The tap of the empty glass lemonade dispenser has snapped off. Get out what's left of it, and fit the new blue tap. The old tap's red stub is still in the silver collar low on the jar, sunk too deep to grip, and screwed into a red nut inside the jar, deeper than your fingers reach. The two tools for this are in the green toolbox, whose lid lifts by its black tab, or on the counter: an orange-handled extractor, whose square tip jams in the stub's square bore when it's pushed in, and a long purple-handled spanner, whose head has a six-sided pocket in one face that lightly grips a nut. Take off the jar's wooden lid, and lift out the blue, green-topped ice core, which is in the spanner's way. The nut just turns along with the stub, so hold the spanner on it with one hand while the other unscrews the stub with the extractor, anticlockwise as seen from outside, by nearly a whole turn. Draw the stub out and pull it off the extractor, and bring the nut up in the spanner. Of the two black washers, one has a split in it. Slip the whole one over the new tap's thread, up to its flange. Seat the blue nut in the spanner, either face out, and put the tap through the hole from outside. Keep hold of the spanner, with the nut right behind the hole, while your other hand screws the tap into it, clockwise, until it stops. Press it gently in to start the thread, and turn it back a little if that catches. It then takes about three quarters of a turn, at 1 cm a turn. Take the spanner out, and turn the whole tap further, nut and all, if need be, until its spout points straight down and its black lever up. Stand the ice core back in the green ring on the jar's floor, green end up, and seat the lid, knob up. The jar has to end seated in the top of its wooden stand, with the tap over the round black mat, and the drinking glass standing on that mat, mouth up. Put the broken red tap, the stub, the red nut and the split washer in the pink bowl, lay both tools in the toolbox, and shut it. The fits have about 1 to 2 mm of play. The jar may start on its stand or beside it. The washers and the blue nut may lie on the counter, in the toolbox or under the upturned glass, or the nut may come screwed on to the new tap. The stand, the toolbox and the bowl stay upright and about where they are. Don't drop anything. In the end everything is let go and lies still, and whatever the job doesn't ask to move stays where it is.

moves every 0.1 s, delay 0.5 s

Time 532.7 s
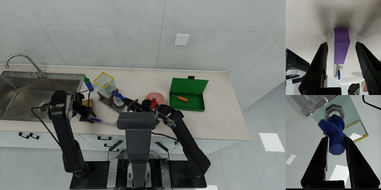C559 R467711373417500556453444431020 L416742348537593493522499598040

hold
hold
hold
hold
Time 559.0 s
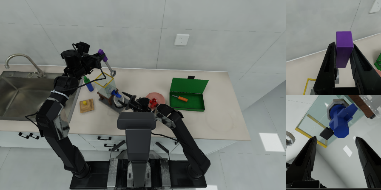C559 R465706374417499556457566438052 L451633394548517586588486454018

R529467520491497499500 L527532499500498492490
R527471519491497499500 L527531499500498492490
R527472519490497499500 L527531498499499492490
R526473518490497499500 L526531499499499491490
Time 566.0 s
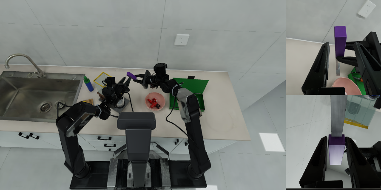C559 R488684394411531533476529407022 L478671385540500592580451465039

R521513500497501493490 L490499479
R521513497497501493490 L490499478500499502500
R527517495496501490490 L486500473499498503500
R533519494495501488490 L483498465499497503500
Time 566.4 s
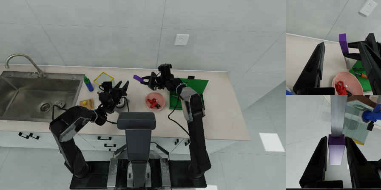C559 R499693395418546535477529407022 L474671377538501593582452467049

R523512497496501492490 L489497477
R521511494496500493490 L486499481500498503500
R526512492496499491490 L478501480499496505500
R534516489494500489490 L472500475499495506500
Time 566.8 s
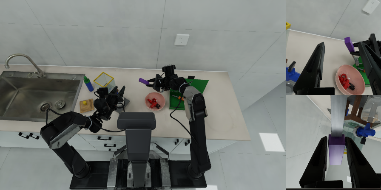C559 R510700395426558534479528406022 L468671366534503594585455471049

R522510494496501494490 L482499483500498504500
R521510494496500494490 L479501491499497505500
R527514493496499491490 L470503495498494507500
R535519491494500489490 L461501495499492508500
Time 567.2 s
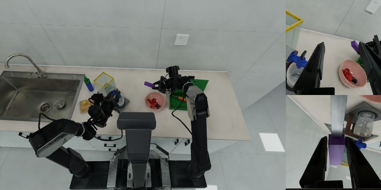C559 R521706392435569530482525405022 L461670358529505596588458476049

R522513496496501494490 L474499497500495505500
R521515497495501494490 L475500502499495505500
R526519496495500492490 L469500505498494506500
R533523496494500491490 L460499507498491507500
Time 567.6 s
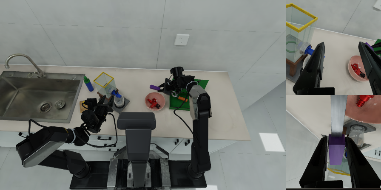C559 R529710389441576527485522404022 L454670353525507597591463479049

R522516498495501494490 L473496505500494504500
R522515496495501494490 L474498506499494504500
R527517495495499493490 L469499508497494506500
R534520494494500491490 L461498510497491507500
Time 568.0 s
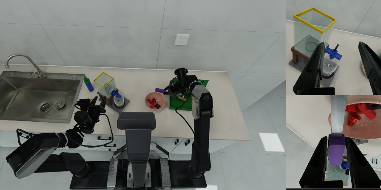C559 R539714387450583523487519403022 L443671353517511598595470487049

R523514496495501494490 L473497506499493504500
R520514493494500495490 L475500509498494504500
R526515491493498494490 L470502513496493505500
R533517490493499492490 L462502516496490505500
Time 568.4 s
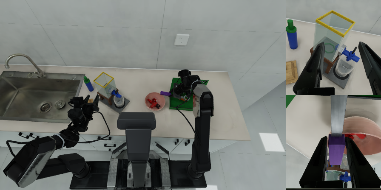C559 R549721386458589518488514402022 L432671356509515599597477495049

R528520492494500494490 L466507520495491505500
R519522491494500496490 L469511524496492504500
R515523491494499497490 L471513526496493504500
R509523493496499498490 L478518527496494504500
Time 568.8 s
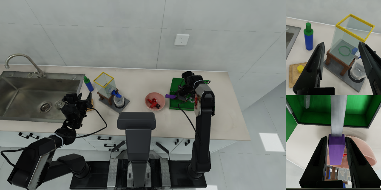C559 R559726383466593511490508401022 L421671359500518598598483503049

R503523496 L485520529497495503500
R500523496 L489524530497496502500
R500519496 L492524531498497502500
R500516497 L495523532498497503500
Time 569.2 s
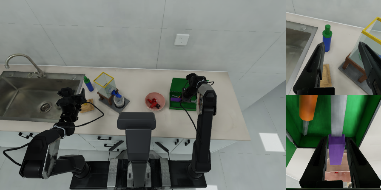C559 R569733380474596504492502400022 L408675368487524596598490516049

R500514497 L498523532498498503500
R500509497498500500516 L499523532498498502500
R500505497498500500516 L499523532498498502500
R500502498499500500513 L499521530498498502500
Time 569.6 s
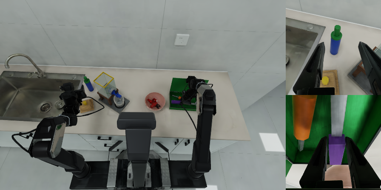C559 R570740380474597504491502400022 L404682378482526595597492521049

R500502498 L499514521
R500502498 L500511517500499502500
R500502498 L499510516
R500502498 L500510516499499501500
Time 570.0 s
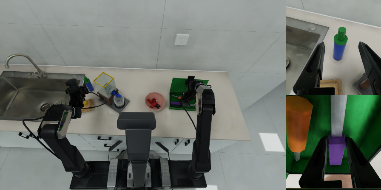C559 R570744380474597503491501400034 L402691391476528593596496526049

L500510513
L501506510
L500507508499500501500
L500506507
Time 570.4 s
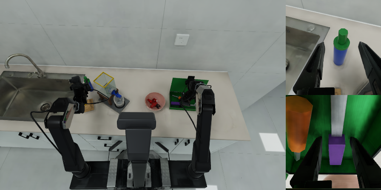C559 R570744380474597503491501400036 L401696398474529592596498528049

L500505507
L500505507500499502500
L500505507
L501504504
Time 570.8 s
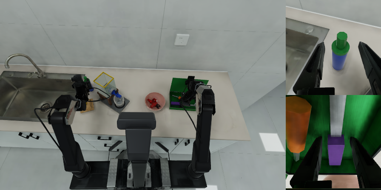C559 R570744379474597502491500400036 L401698403473529592596498529049

L501501502
hold
hold
R501488501 L499503508
